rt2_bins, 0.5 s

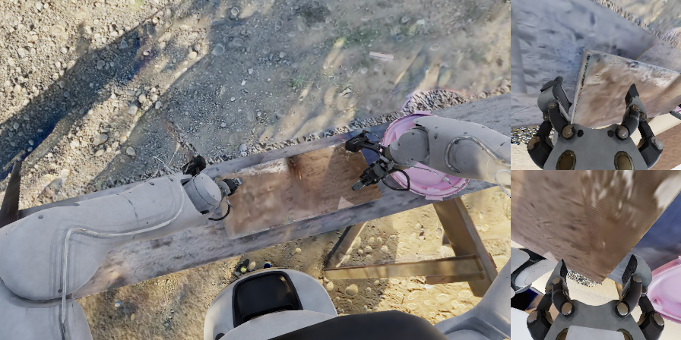R 356 -387 57, -11 29 -95, 35 -89 -31, 104. L 427 41 60, 23 -25 -94, 30 -90 31, 103. Camera 228 -2 904, 28 -7 -96, -24 -97 0

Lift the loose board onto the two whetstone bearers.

0 129 121 184 128 128 128 37 128 135 184 128 128 128 38
